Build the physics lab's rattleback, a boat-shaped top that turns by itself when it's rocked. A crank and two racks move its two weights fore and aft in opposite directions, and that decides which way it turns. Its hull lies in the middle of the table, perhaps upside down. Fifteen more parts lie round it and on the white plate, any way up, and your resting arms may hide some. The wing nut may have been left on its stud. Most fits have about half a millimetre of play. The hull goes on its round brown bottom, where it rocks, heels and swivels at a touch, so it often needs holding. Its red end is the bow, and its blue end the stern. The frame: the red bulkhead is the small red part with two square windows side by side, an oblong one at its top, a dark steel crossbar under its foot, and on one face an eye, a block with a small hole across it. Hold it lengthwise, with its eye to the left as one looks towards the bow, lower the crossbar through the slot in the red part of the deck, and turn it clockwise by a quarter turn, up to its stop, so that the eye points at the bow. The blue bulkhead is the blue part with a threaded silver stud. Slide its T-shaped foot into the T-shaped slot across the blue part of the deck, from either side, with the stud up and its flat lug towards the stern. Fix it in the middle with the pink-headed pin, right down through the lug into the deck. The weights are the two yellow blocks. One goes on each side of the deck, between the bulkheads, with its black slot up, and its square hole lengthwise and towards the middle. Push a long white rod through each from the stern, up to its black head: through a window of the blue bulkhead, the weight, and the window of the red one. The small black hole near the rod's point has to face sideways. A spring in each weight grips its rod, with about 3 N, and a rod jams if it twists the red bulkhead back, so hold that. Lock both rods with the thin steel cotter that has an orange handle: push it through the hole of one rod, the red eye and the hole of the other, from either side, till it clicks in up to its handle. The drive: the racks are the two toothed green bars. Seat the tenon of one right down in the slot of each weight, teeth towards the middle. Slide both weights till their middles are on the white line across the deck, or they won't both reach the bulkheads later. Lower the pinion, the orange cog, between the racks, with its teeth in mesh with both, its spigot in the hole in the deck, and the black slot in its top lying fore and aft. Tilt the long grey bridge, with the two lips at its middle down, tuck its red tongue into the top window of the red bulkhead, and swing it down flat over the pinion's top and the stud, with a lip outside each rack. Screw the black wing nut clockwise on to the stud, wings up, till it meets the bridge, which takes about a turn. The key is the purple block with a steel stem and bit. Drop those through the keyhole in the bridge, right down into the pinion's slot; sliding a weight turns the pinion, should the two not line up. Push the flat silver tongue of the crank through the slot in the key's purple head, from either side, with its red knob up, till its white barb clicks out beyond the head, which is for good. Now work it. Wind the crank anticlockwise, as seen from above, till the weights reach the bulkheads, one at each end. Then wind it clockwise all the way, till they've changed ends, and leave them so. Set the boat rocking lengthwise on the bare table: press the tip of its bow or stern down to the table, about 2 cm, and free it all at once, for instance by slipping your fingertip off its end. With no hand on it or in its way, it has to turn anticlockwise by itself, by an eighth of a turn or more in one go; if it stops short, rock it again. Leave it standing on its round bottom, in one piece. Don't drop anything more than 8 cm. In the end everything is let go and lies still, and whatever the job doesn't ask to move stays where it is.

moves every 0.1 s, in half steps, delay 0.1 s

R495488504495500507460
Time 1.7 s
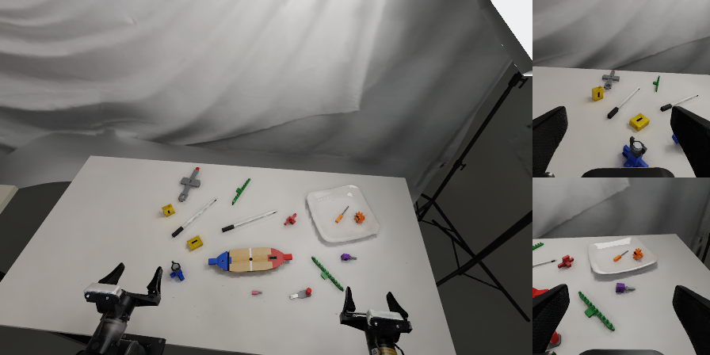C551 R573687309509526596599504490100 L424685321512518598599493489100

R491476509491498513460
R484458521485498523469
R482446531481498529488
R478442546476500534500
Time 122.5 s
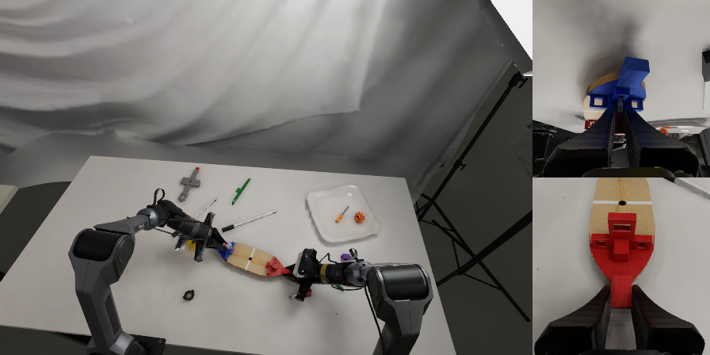C551 R524726334428565526534500594018 L473717353570571492511500599010

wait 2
L497496504
L494492505
L494492505
L497494504
L498496501
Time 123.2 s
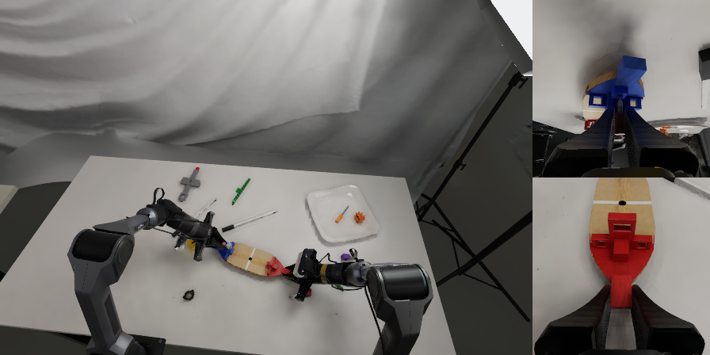C551 R524726334428565526534500594018 L472717353569572493511500599010

hold
hold
hold
hold
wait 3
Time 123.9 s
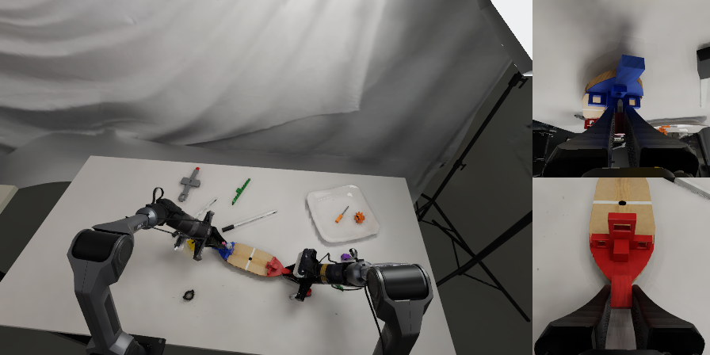C551 R524726334428565526534500594018 L472716353569572492511500599010

hold
L499502498497498499491
L499504498496496497491
L500506500
L500508500
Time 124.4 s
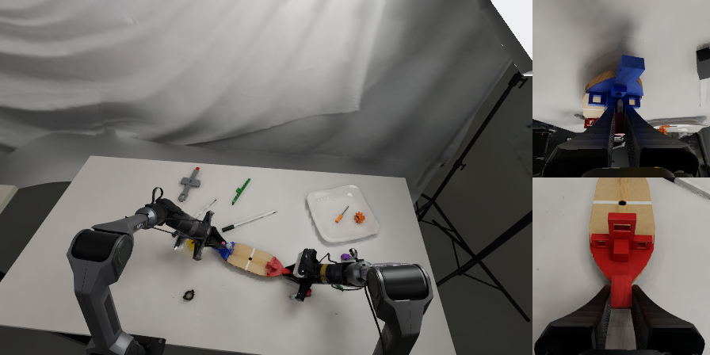C551 R524726334428565526534500594018 L472716354570571493511500599010

L501510497
L501512497
L500512496
L500514496
L500516496
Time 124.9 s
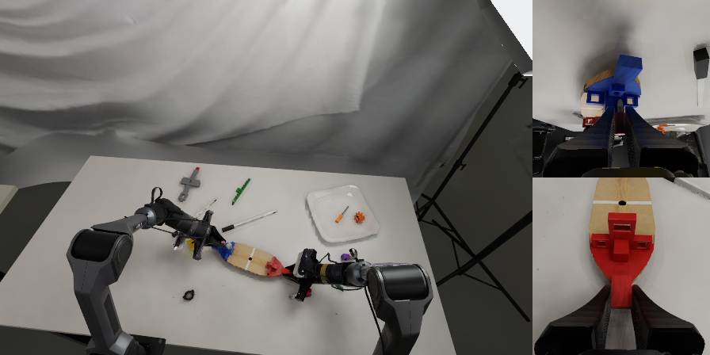C551 R524726334428565526534500594018 L472716354570571493510500600010

L499518494
L499518494
L499520494
L501524493
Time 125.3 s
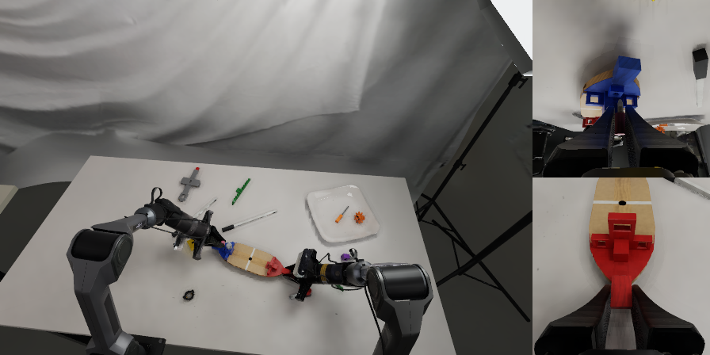C551 R524726334428565526534500594018 L472716354570571493510499599010

L501530493
L501528493
L502530495
L502530495
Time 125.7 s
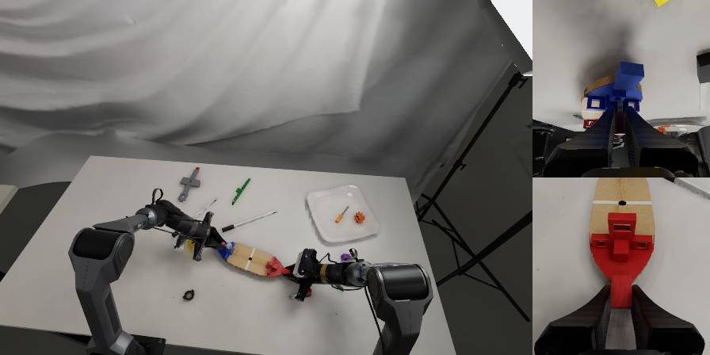C551 R524726334428565526534500594018 L472717354571570493510500599010

L500528496
L498528496
L497528495
L497528495
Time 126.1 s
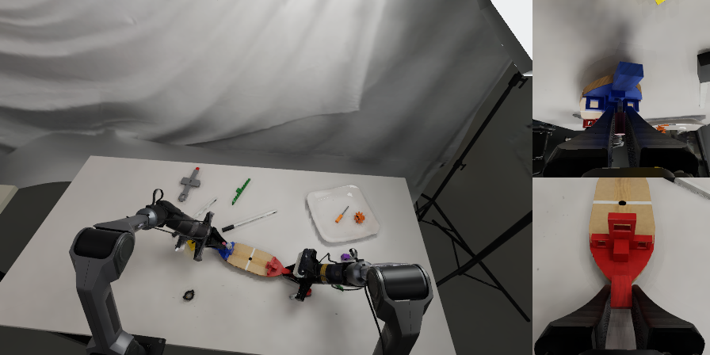C551 R524726334428565526534500594018 L472718354572570493510499599010

L497528495
L497528495
L496526495
L500500500500500500491
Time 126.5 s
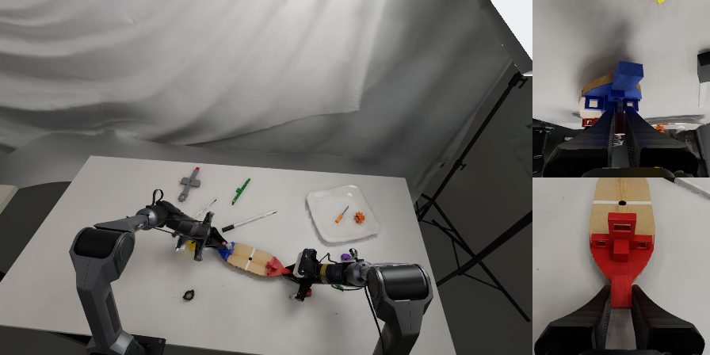C551 R524726334428565526534500594018 L473718354572569493510500600010

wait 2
L498504501
L498496496500502504491
L498486492500502509491
L499486494500502509491
L500488496501504506491
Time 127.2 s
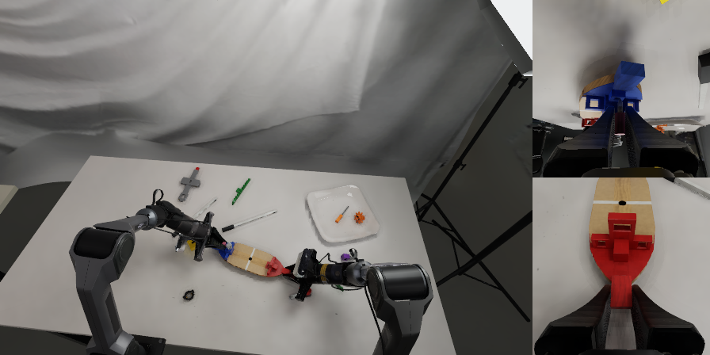C551 R524726334428565526534500594018 L472718353571570493510501600010

L503486501
L504482503
L504482503
L504482503
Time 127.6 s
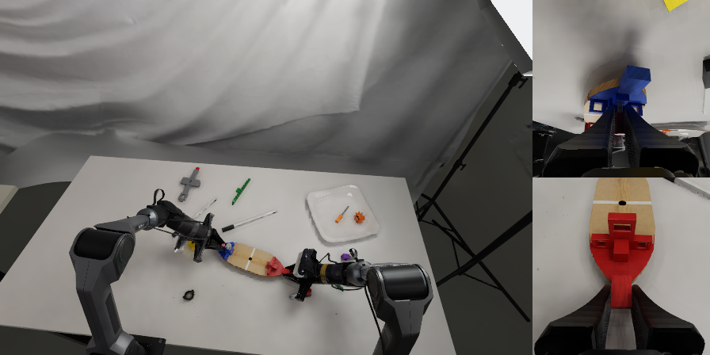C551 R524726334428565526534500594018 L472718353569572492510502599010

L504484503
L504488500
L504492498
L504494498
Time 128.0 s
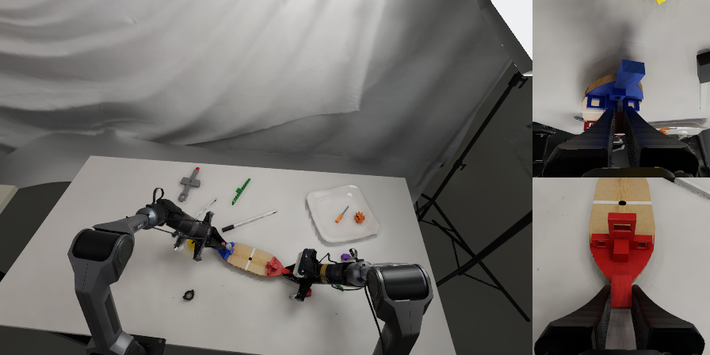C551 R524726334428565526534500594018 L472717353569572492511500599010

L504496498
hold
hold
hold
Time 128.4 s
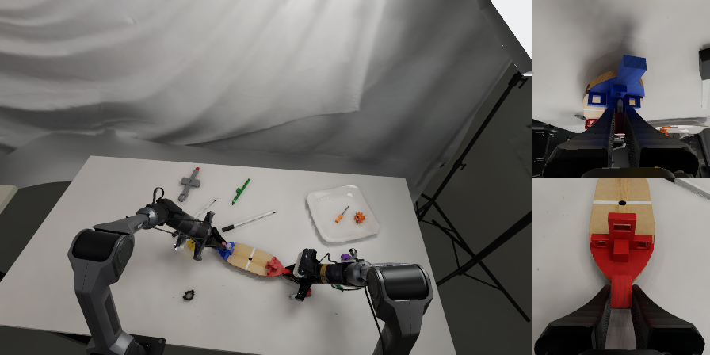C551 R524726334428565526534500594018 L472716353569572492511500599010

hold
L496502500499498498491
L493504499498496496491
L493506499
L495508498
L495510498
L496512495
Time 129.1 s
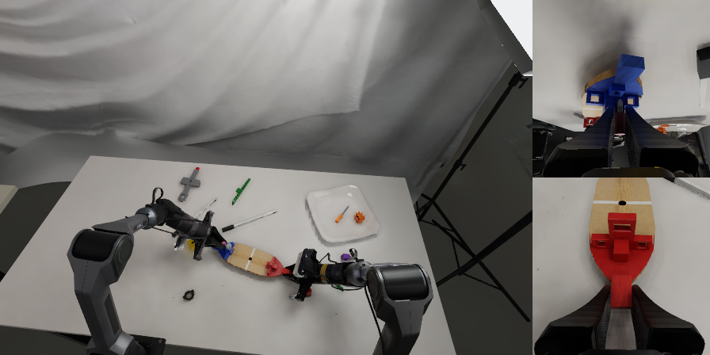C551 R524726334428565526534500594018 L472716354570571493510500599010

L494514496
L493514495
L493516495
L493518495
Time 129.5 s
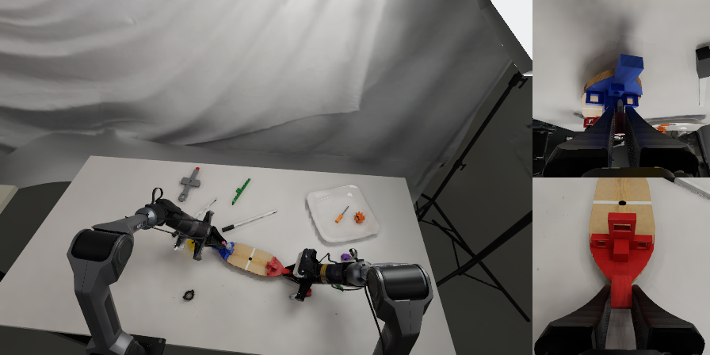C551 R524726334428565526534500594018 L472716354570571493511499599010

L493518495
L493520495
L496524495
L497530495
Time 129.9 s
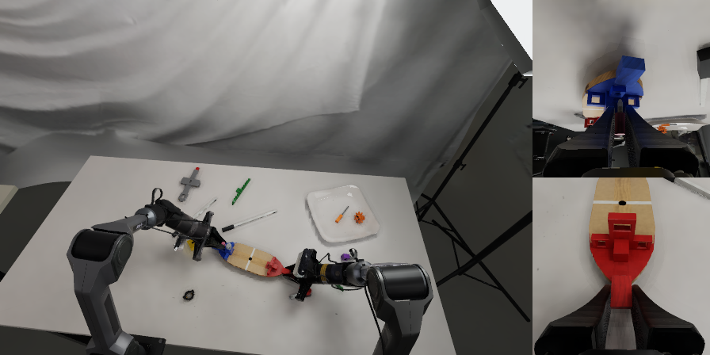C551 R524726334428565526534500594018 L472716353571570493511499599010

L498532496
L498536496
L496530497
L495526498
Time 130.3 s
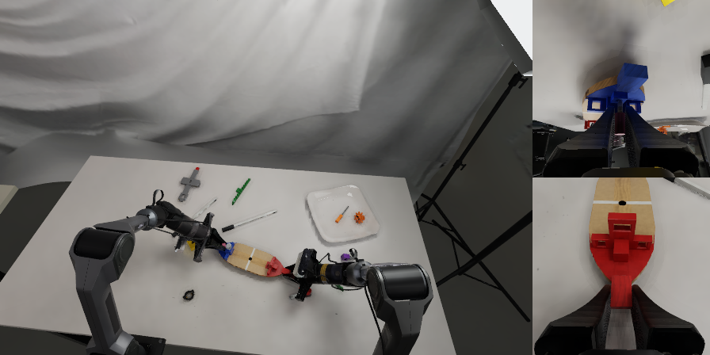C551 R524726334428565526534500594018 L472718353571570492511500599010

L495520498
L495520498
L495520498
L495520498
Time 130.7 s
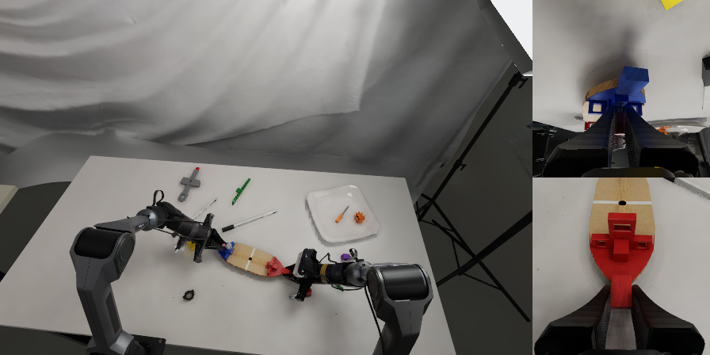C551 R524726334428565526534500594018 L472719353571570492511500599010

L496516500
L497510499
L496508497
L497508499
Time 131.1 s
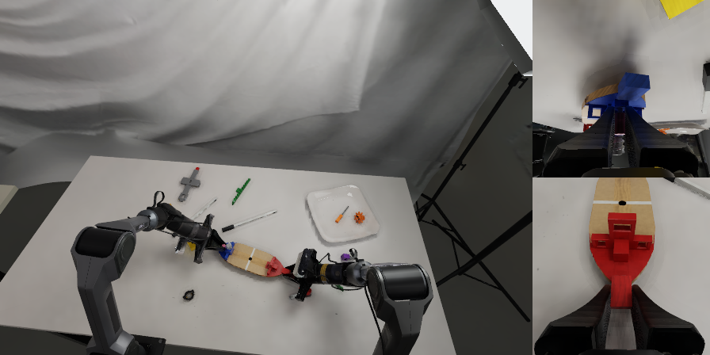C551 R524726334428565526534500594018 L472720353571570493510500600010

L496510500
L494512501
L494514501499500503491
L492516502
L492518502
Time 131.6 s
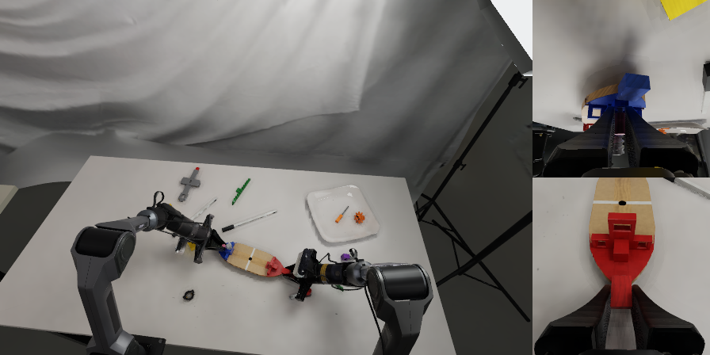C551 R524726334428565526534500594018 L472720353571570493510500600010

L492520502500498504491
L492518502
L492518502
L492518502
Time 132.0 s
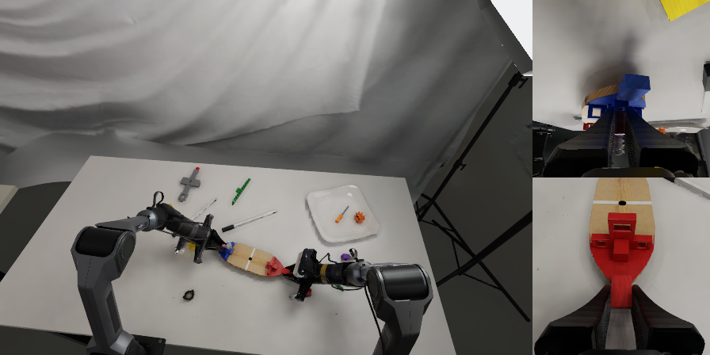C551 R524726334428565526534500594018 L472720353572569493510500600010

L492518502
L492518502
L491518500
L491518500
L492518502
L496512500498500505491
L500506500498500505491
L500502500498500505491
L501498502
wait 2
L500500504503502505514
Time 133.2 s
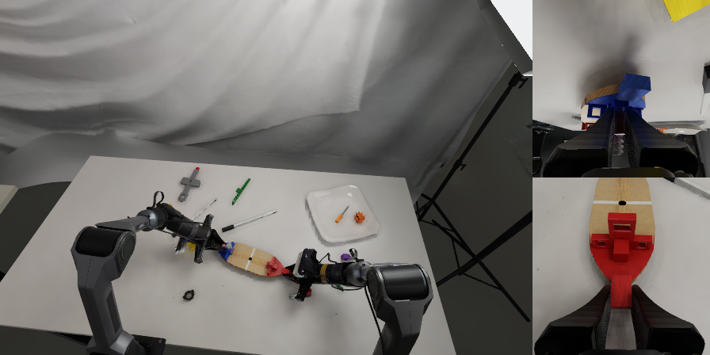C551 R524726334428565526534500594018 L472720353572569493508502600010

L499500503503502505510
L500500504503502505507
L504492503
L502492504
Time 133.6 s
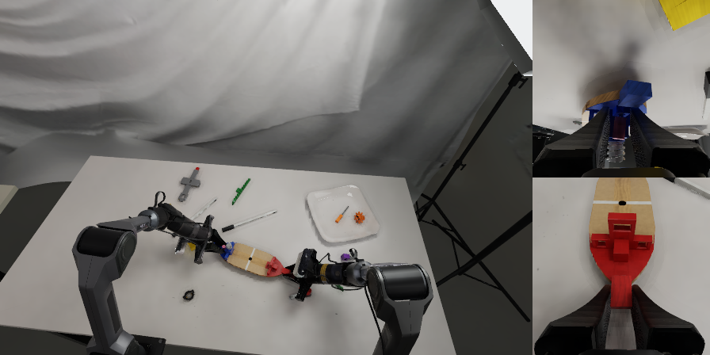C551 R524726334428565526534500594018 L472721353569572492509502600020

L502492504
L502492504
L502492504
L501494502
